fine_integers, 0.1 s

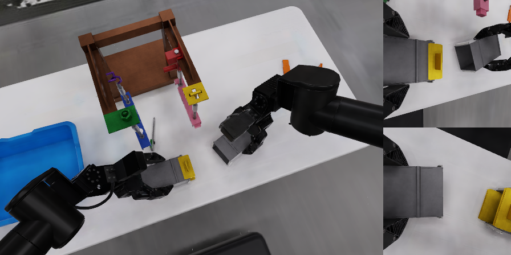R 419 -192 32, -9 24 -97, 94 34 0, 72. L 389 38 54, 0 -70 -71, -100 0 0, 72. Camera 227 17 817, 33 -11 -94, -32 -95 0
41943,-19157,3171,-16736,-23926,-2196,7204,38868,3788,5357,17633,-17698,7236,7202

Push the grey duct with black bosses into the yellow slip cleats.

41752,-18619,3584,-17074,-23721,-2215,3050,38861,3785,5369,17627,-17698,7233,3060
